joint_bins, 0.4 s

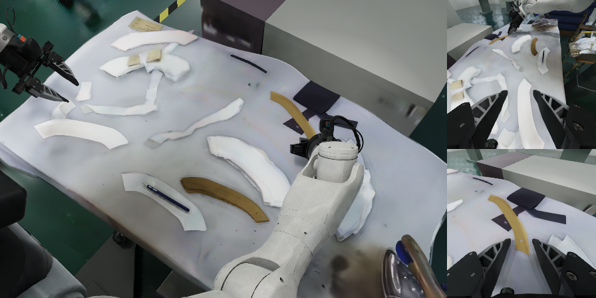R joints -43 -70 65 -46 5 33 37, 663 -193 18, 60 39 -69, 54 -84 0, 45. L joints 59 4 -44 -92 -52 -1 -65, 368 337 151, 23 -69 -68, -95 -31 0, 50. Camera 43 -345 945, 43 31 -85, 58 -82 0

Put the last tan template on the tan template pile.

130 125 127 137 127 122 127 130 128 128 128 128 128 128 128 156
